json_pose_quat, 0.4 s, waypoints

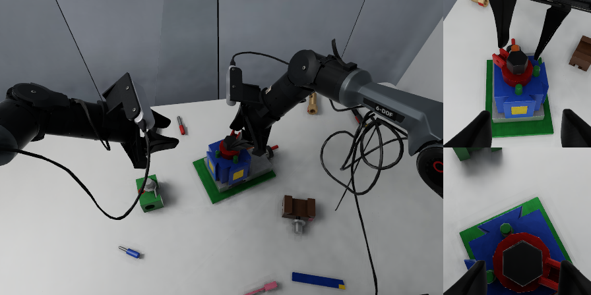R 395 -37 165, 8 52 -85, 99 -14 0, 47. L 360 102 250, 18 -77 -61, -97 -24 2, 48. Camera 10 48 710, 55 -8 -83, -14 -99 0
{"right": {"position": [0.395, -0.037, 0.165], "rotation": [0.179, -0.727, -0.629, -0.209], "gripper": 0.047}, "left": {"position": [0.360, 0.102, 0.250], "rotation": [0.280, 0.707, -0.551, 0.344], "gripper": 0.048}}

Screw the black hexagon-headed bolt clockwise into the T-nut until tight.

{"right": {"position": [0.395, -0.031, 0.152], "rotation": [0.179, -0.727, -0.628, -0.211], "gripper": 0.042}, "left": {"rotation": [0.281, 0.707, -0.547, 0.347], "gripper": 0.047}}
